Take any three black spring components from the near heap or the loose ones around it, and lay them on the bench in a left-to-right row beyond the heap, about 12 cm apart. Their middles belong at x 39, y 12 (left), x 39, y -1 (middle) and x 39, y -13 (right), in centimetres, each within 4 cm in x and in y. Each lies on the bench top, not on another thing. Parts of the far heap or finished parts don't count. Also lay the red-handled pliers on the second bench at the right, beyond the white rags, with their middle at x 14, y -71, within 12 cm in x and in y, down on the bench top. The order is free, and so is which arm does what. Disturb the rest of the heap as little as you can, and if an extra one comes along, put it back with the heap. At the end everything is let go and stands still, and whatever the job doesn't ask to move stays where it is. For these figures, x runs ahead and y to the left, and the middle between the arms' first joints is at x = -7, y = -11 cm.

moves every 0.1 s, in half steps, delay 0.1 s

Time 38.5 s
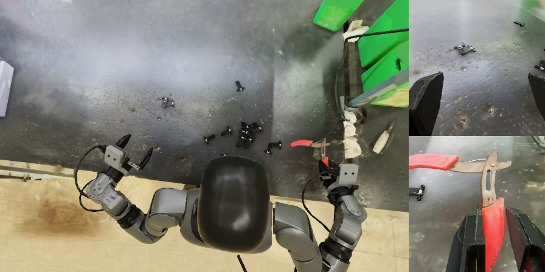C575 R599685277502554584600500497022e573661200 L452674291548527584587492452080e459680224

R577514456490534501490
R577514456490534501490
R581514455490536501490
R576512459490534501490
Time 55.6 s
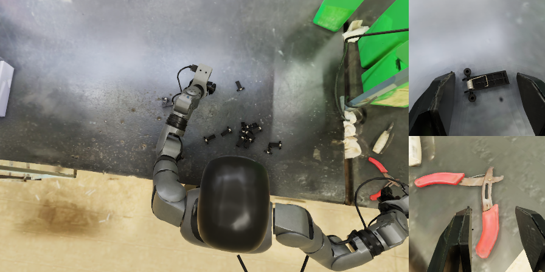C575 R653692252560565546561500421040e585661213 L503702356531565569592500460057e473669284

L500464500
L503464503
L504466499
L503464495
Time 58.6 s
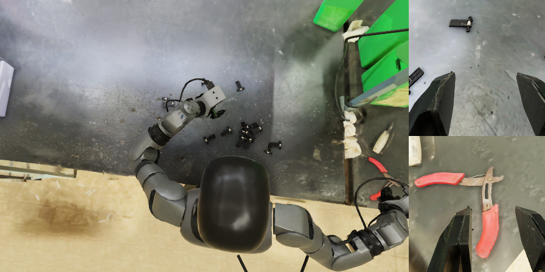C575 R653692252560565546561500421040e585661213 L516690325565564540545509411057e455665279

L510534369479548508500e471492479
L505522412483530505500e482494486
L501512458490514501500e492498492
L498508486494504500500
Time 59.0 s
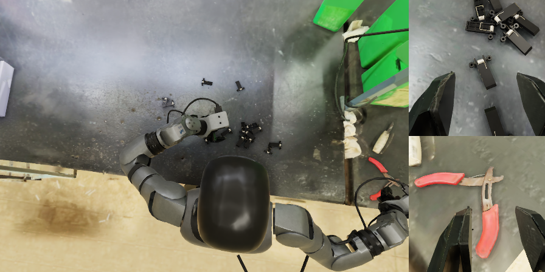C575 R653692252560565546561500421040e585661213 L518694305570570514519501402057e450663276

L496504499
L494506502
L493506504
L493506504
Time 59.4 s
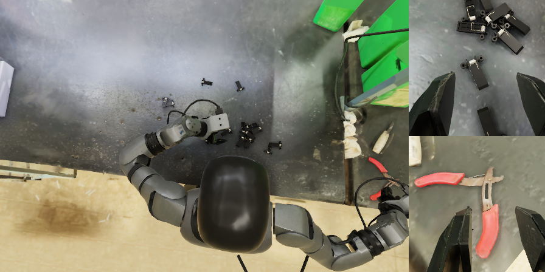C575 R653692252560565546561500421040e585661213 L519694303571570511517499401057e450663275

L495504503
L495502505
L497500505
L497500505
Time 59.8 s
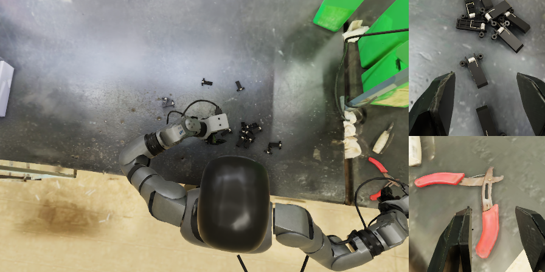C575 R653692252560565546561500421040e585661213 L518695303570570511517498402057e450663275

L499500502
hold
hold
hold
L507510502500500500483
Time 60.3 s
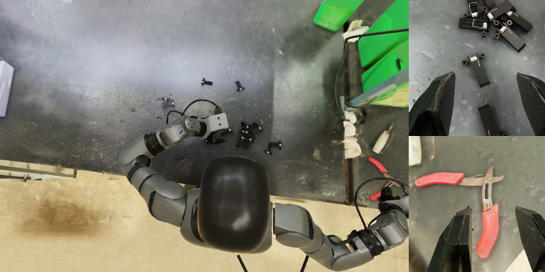C575 R653692252560565546561500421040e585661213 L518695304570570512518498402057e450663275

L512520505500500500483
L518530505500500500490
L516524504
L511524503
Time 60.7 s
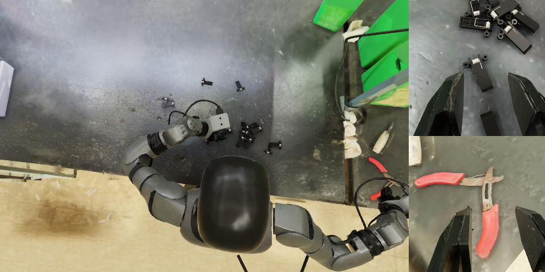C575 R653692252560565546561500421040e585661213 L520698305570570512519499402041e451664275

L507528502
L508524500
L506520498
L505516497
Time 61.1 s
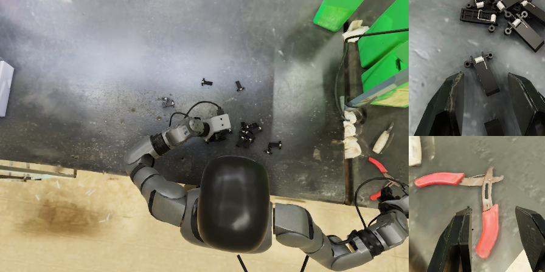C575 R653692252560565546561500421040e585661213 L520702306570571513519499402040e452666275

L505512497
L502510493
L500510492497500503460
L500510492497500503460
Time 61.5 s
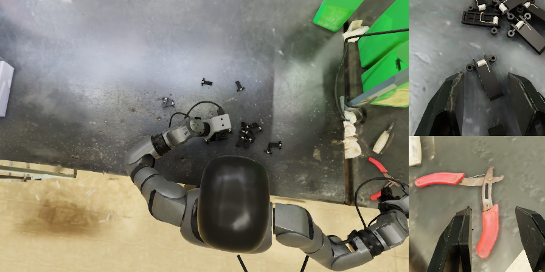C575 R653692252560565546561500421040e585661213 L521702306571569514519501402033e452666275

L499510490495500503475
L501510487494502502488
L501510487494502502488
L501508489496502501488
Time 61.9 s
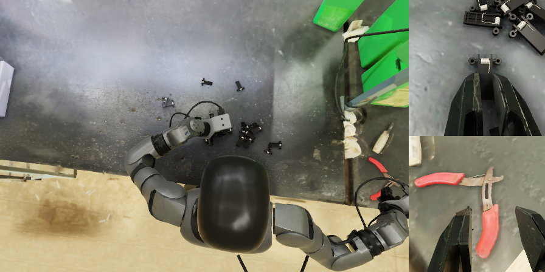C575 R653692252560565546561500421040e585661213 L521702307571569515520501402012e452667275

L499496490
L499484490
L500474492
L501474498
L503464505
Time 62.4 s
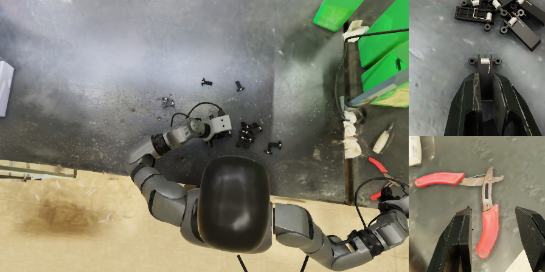C575 R653692252560565546561500421040e585661213 L521702304569572511519498402012e453666275

L505458509505500497490
L505452509
L504452507
L504456507
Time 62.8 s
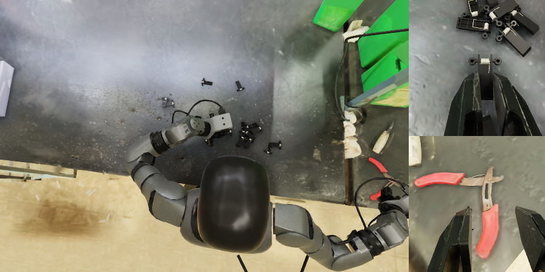C575 R653692252560565546561500421040e585661213 L521697304568572511518498402012e453664277

L504468507503498495490
L504478507503498495490
L504484507505500495490
L506484507505500497490
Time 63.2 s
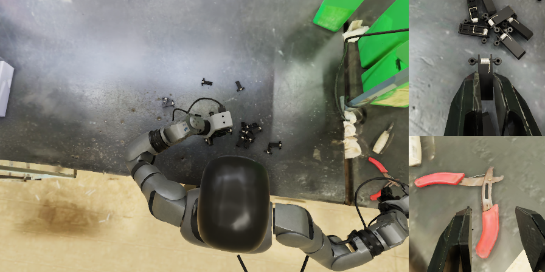C575 R653692252560565546561500421040e585661213 L520694304568572511519497402012e453663278

L506484507505500497490
L506486507505500497490
L505488505505502495490
L505492505
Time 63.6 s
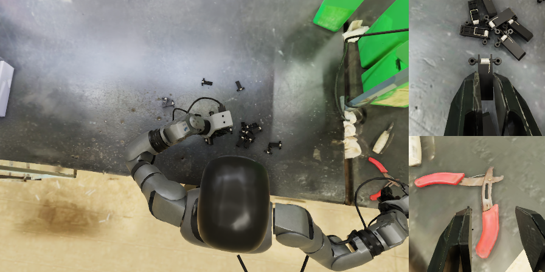C575 R653692252560565546561500421040e585661213 L521693305569571512519498402012e453663278

L501496504
hold
hold
hold
L498500509500496500490e501500502
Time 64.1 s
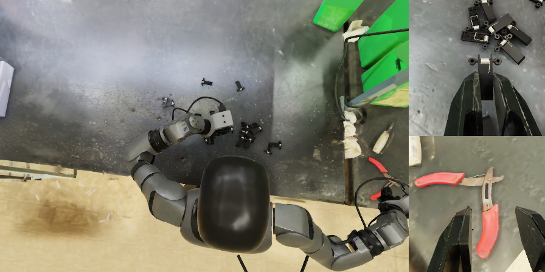C575 R653692252560565546561500421040e585661213 L521692305570570512518499402012e453663278

L497498526502490499490e502500501
L491498550503478497490e505500503
L485496576504468493490e505502505
L477494599504458491490e508502506
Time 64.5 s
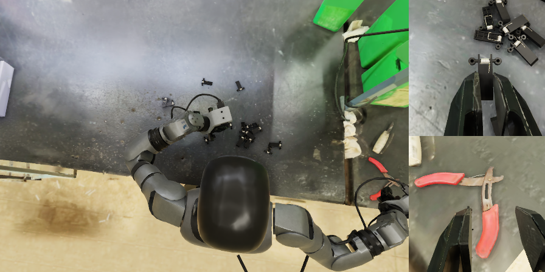C575 R653692252560565546561500421040e585661213 L520692310569570519526500403012e453663278

L465494615503450489490e510500508
L449496626506444490490e510500508
L433498628506438490490e510500508
L420502627506434490490e513500509
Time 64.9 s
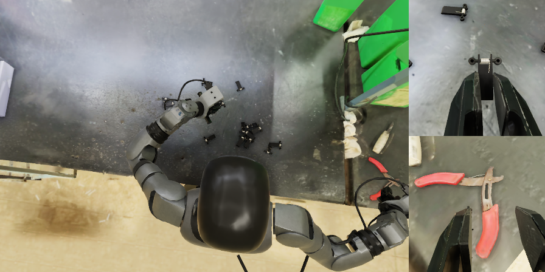C575 R653692252560565546561500421040e585661213 L513692330563566541554501416012e455663279

L404508621504432491490e513500509
L396514607502432491490e513500509
L390518590500434494490e513500509
L389522572499438496490e511498509
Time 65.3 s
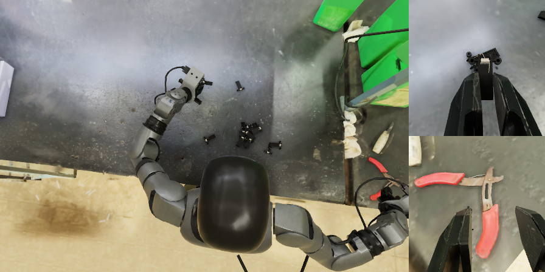C575 R653692252560565546561500421040e585661213 L495695350543563565583501445012e457663281

L395524555497444497490e510498508
L405526540495450497490e510498508
L422524525496458499490e508498506
L440518516498468501490e505498505
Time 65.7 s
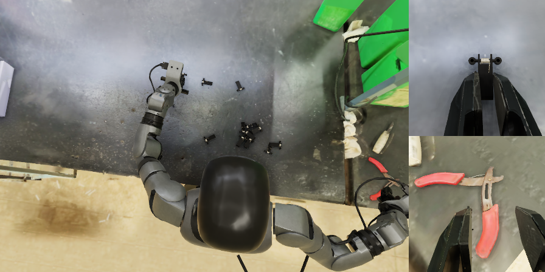C575 R653692252560565546561500421040e585661213 L477700359519564574597500475012e458663282

L465510509500482500490e503498503
L489502505499492498490e503498503
hold
L504498501
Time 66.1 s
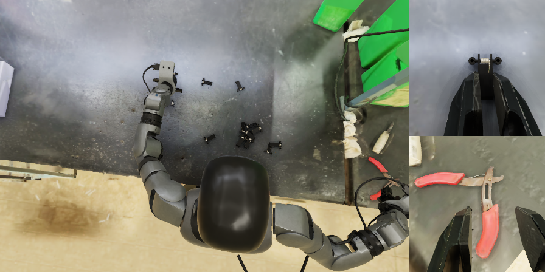C575 R653692252560565546561500421040e585661213 L470702361510565575599501487012e459663282

L507498502
L507498502
L506500500
L506500498
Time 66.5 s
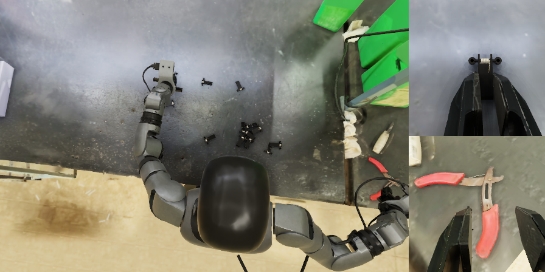C575 R653692252560565546561500421040e585661213 L470702361510565575599500487012e459663283

hold
hold
hold
hold
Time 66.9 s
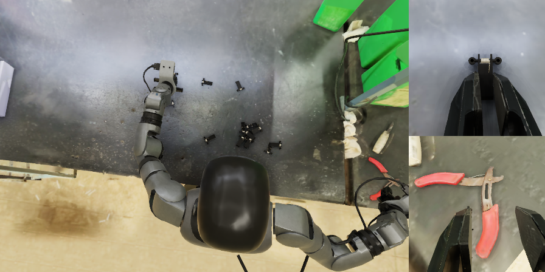C575 R653692252560565546561500421040e585661213 L470702361510565575599500487012e459663283

hold
L500500500500500500522
L500500500500500500522
L500500500500500500516
hold
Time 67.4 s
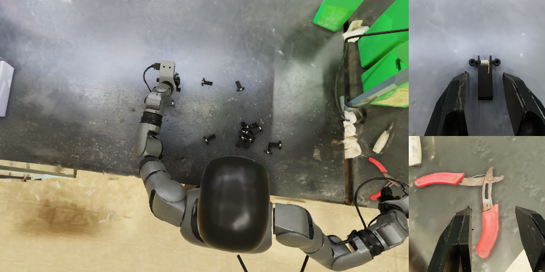C575 R653692252560565546561500421040e585661213 L471702361510565575599500487032e459663283

hold
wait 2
L499488498
L499476496
L499468496
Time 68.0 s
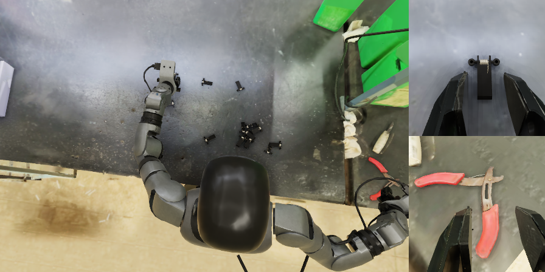C575 R653692252560565546561500421040e585661213 L471701361510565575599500486033e459662283

L495462497
L497462497
L497468497
L498472492
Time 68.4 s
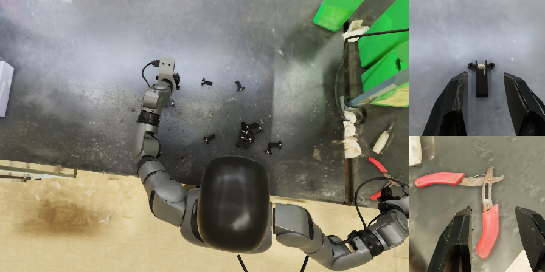C575 R653692252560565546561500421040e585661213 L471696360510566575599500486033e457661282

L496470486
L497468482
L497472480
L497472480
